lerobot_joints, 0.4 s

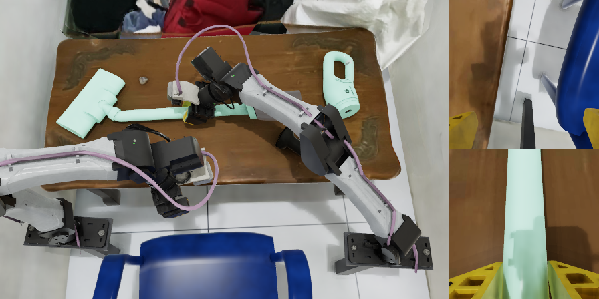R joints 51 154 140 -45 -27 -38, 338 130 43, -6 64 -76, 99 11 1, 32. L joints -72 85 69 -64 -1 -3, 91 123 140, 6 -17 -98, -94 -35 0, 85. Camera -167 -9 1015, 38 3 -92, 6 -100 0
{"right_j1.pos": 50.6, "right_j2.pos": 154.3, "right_j3.pos": 139.9, "right_j4.pos": -44.6, "right_j5.pos": -26.8, "right_j6.pos": -38.2, "right_grip.pos": 34, "left_j1.pos": -72.2, "left_j2.pos": 84.9, "left_j3.pos": 69.4, "left_j4.pos": -63.9, "left_j5.pos": -0.6, "left_j6.pos": -2.7, "left_grip.pos": 90}

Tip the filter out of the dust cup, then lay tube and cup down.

{"right_j1.pos": 51.0, "right_j2.pos": 152.2, "right_j3.pos": 141.6, "right_j4.pos": -44.1, "right_j5.pos": -28.3, "right_j6.pos": -35.0, "right_grip.pos": 0, "left_j1.pos": -72.2, "left_j2.pos": 84.9, "left_j3.pos": 69.4, "left_j4.pos": -63.9, "left_j5.pos": -0.6, "left_j6.pos": -2.7, "left_grip.pos": 90}
